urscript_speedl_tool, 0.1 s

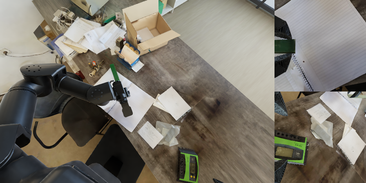R 321 641 -238, -34 76 55, 93 36 8, 89. L -97 742 198, -5 99 14, -94 0 -35, 33. Camera 813, 0 95 31, 100 0 0

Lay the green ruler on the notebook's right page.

speedl(in_tool([0.000, 0.000, 0.000, 0.00, 0.00, 0.00]), a=5) # right
rq_move(18) # right
speedl(in_tool([0.118, 0.049, -0.015, 0.10, 0.01, 0.73]), a=5) # left
rq_move(195) # left
